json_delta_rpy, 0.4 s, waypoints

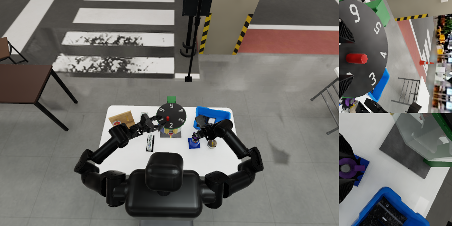R 455 -232 222, 36 22 -91, 53 -85 0, 36. L 482 32 364, 54 -77 -35, -81 -58 1, 50. Camera -106 -16 1473, 51 0 -86, 2 -100 1

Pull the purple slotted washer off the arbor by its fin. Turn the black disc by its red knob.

{"right": {"position": {"x": 19.7, "y": 11.5, "z": -48.3}, "rotation": {"roll": 0.0, "pitch": 0.1, "yaw": -0.1}}, "left": {"position": {"x": 26.1, "y": -37.7, "z": -16.1}, "rotation": {"roll": 0.1, "pitch": -0.1, "yaw": 0.0}, "grip": 0.51}}
